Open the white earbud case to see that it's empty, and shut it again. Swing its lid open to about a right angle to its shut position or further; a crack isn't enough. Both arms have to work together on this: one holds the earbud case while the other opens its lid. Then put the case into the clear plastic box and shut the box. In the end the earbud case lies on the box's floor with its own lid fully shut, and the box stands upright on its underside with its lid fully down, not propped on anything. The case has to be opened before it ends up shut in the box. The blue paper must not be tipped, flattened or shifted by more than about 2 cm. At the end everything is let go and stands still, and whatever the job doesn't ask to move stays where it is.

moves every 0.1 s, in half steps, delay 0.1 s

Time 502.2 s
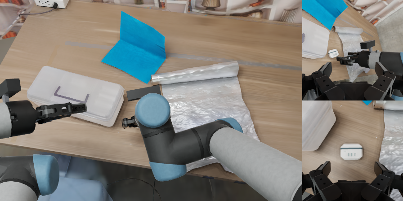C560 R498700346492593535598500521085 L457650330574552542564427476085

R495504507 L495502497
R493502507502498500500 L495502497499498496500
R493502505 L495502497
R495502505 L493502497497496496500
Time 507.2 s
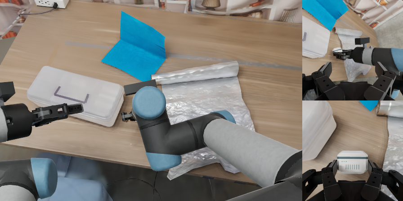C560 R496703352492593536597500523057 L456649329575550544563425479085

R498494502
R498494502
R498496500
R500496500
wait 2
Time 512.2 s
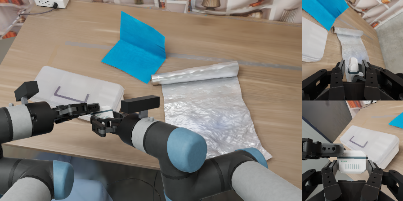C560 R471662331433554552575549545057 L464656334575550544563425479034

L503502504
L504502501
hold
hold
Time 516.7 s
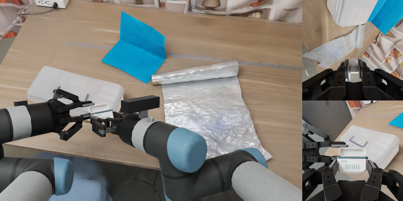C560 R471662331433554552575549545057 L462661336575549545488444582019

L497506496478486487490
L497504496480486489490
L497504496482488488490
L499506496480488489490
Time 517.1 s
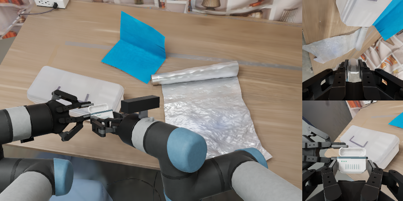C560 R471662331433554552575550545057 L462661335575549545477456587019

L500504498485490492490
L500504498493496497490
hold
hold
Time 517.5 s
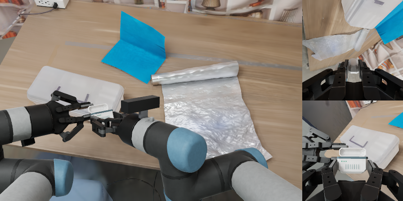C560 R471662331433554552575550545057 L462662335575549545472463588019

hold
hold
L500500500507504505490
L500500500516510510490
L500498502525516517490
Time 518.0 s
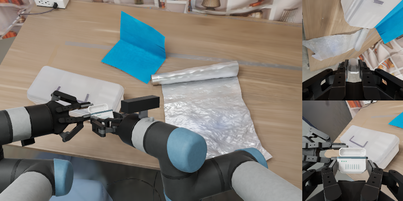C560 R471662331433554552575550545057 L462661335575549545473460588019

L500496502529520518490
L502496502531522520490
L502496502533522519490
L502496502533522519490
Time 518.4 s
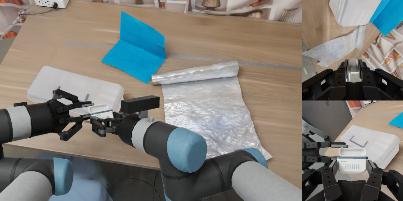C560 R471662330433554552575550545057 L462661335575549544489443581019

L502494502533522519490
L502494502531522520490
L502494502531520520490
L504496501533520519490
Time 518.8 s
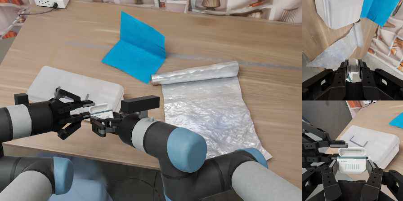C560 R471662330433554552575550545057 L462660336575549544507427568019

L504494501533522519490
L504494499533522519490
L504494499533522519490
L504494499533522519490
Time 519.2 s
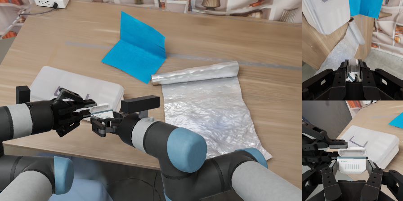C560 R471662331433554552575549545057 L463659336575549544525417550019

L504496499533522521490
L504496497533522519490
L504496497533520519490
L504496497533522519490
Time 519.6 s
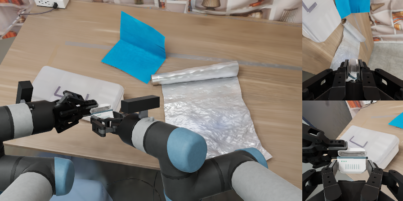C560 R471662331433554552575549545057 L464658336575549544541413528019

L504496497533522519490
L504496497533522519490
L506496497533520519490
L506496497533520519490
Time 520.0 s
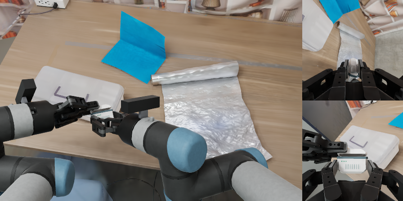C560 R471662331433554552575549545057 L465657335575549544553415504019

L505496495533522519490
L503496495529520518490
L503498495527518516490
L502498498516510510490
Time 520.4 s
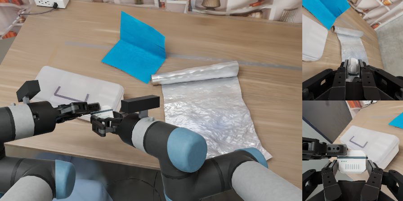C560 R471662331433554552575549545057 L465657335575549544562424481019

L502500498507504503490
L500500500500500500517
L502500500500500500517
L502500500500500500517
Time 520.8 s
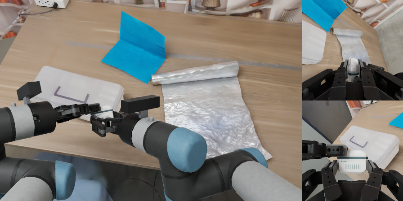C560 R471662331433554552575550545057 L465657335575549545563427475023

L500500500500500500509
hold
hold
hold
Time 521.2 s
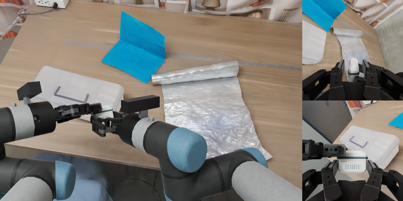C560 R471662331433554552575549545057 L465657334575549545563427475036

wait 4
L493494495
L484490490
L480486489
L482486490
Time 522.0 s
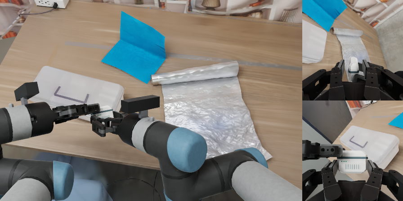C560 R471662331433554552575549545057 L464656333575550544563427475036

L485486492
L484488490
L485490492
L487490492
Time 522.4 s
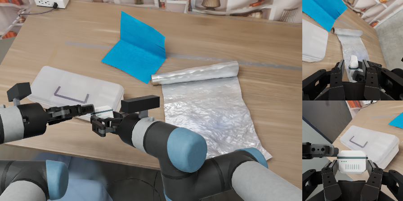C560 R471662331433554552575549544057 L461654332575550544563427476036

L489490494
L489490494
L492492497
L493494497
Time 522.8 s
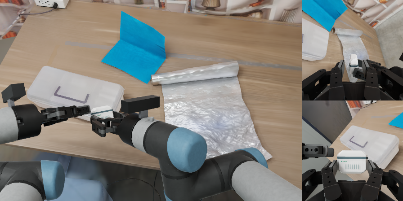C560 R471662331433554552575549544057 L459653331575550544563427476036

L493494497
L493494495
L493494497
L495494497
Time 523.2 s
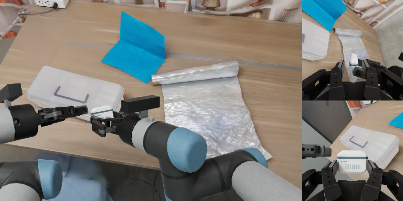C560 R471662331433554552575549544057 L458652330575550544563427475036

L493494497
L493494497
L495494497
L495494497
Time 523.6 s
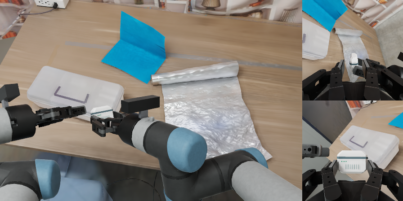C560 R471662331433554552575549544057 L457651329575550544563427476036

L495496497
L496496499
L496496499
L496494499
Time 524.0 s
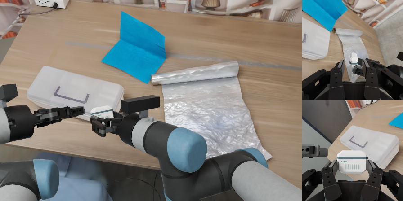C560 R471662331433554552575549545057 L456651329575550544563427475036

L495494497
L495494497
L495496497
L498496498
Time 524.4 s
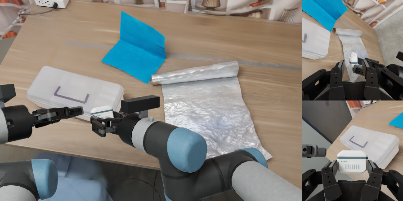C560 R471662331433554552575549545057 L455650329575550544563427476036

hold
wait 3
L492508511503500506500
L471530540513498520500
L441562579524496541500
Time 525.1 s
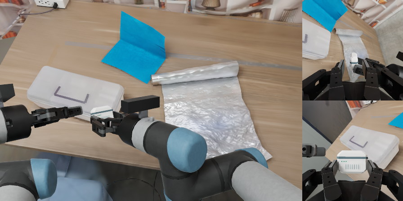C560 R471662331433554552575549545057 L454651330573550545565428474036

L411590610535496560500
L388604623537496573500
L378608619533498578500
L380598604527498575500
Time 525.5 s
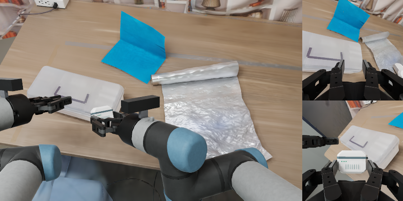C560 R471662331433554552575549545057 L438666348551563558586463465036

L398582577519500562500
L432552548512500541500
L469524521505500518500
L491506505
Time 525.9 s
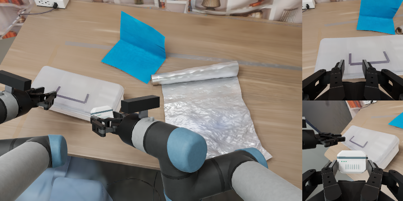C560 R471662331433554552575549545057 L422679361527570566593499463036

hold
hold
hold
hold
L503508508500500500484
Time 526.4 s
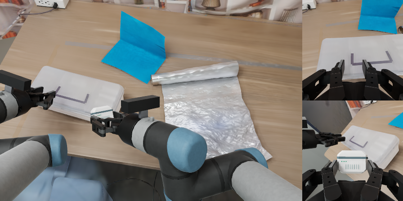C560 R471662331433554552575549545057 L421679362527570567593500463036

L504512516500500502484
L504510514500500500486
L504508514
L506510513
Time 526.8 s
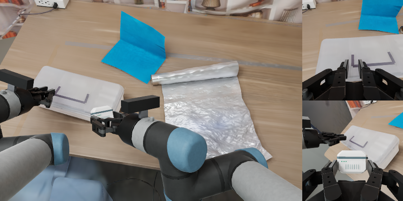C560 R471662331433554552575549545057 L422681364526570567593500463020

L506510515
L504510514
L504508514
L504510514
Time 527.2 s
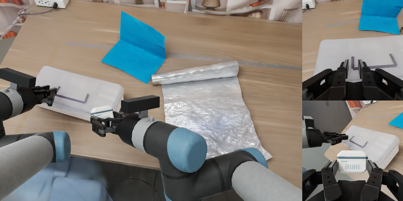C560 R471662331433554552575549545057 L423683366527570567593500463020

L506506511
L505508509
L505506509
L503508510
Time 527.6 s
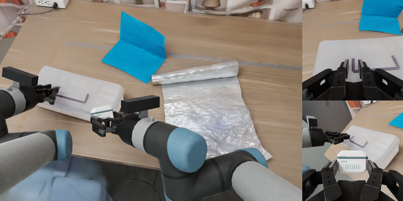C560 R471662331433554552575549545057 L423684368527570567593500463020

L503506508
L503506506
L505504505
L505504505
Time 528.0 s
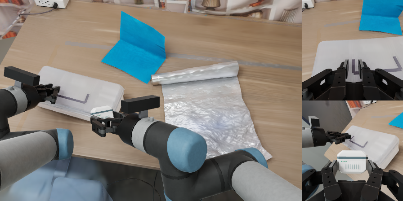C560 R471662331433554552575549545057 L424685369527570567593500463020

L505504505
L503504506
L503504506
L503504506
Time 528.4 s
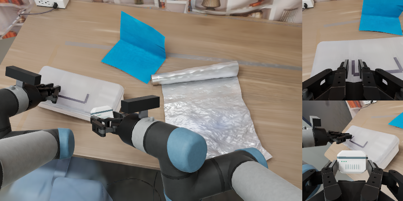C560 R471662331433554552575549545057 L424686370527570567593500463020

L503504504
L503504504
L502504502
L503504504
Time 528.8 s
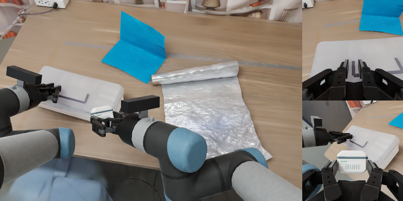C560 R471662331433554552575549545057 L424686371527570567593500463020

L502504502
L502506502
L502506500
L502508500
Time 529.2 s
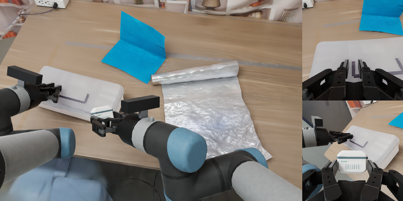C560 R471662331433554552575549545057 L424687371527570567593500463020

L502508500
L502506500
L502504498
hold
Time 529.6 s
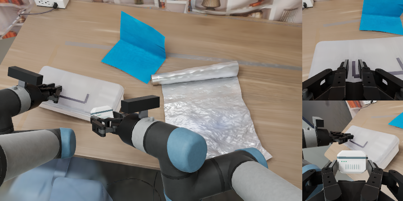C560 R471662331433554552575549545057 L424688371527570567593500463020

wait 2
L502500498
L502500498500500500480
L500500500500500500480
L500500500500500500482
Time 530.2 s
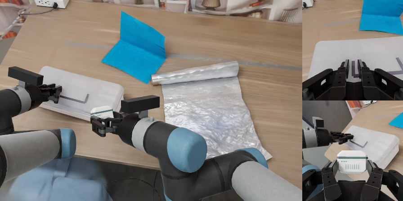C560 R471662331433554552575549545057 L424688371527570567593500463013

L500500500500500500493
L500500500500500500493
L500500500500500500493
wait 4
L500498500496500503493
L500496500494500503493
L501492504485500506493
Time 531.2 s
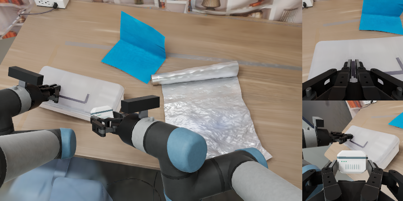C560 R471662331433554552575549545057 L425688371526570566593500463007

L501486506481500507493
L501480510471500510493
L504476512467500511493
L505470518465500511493
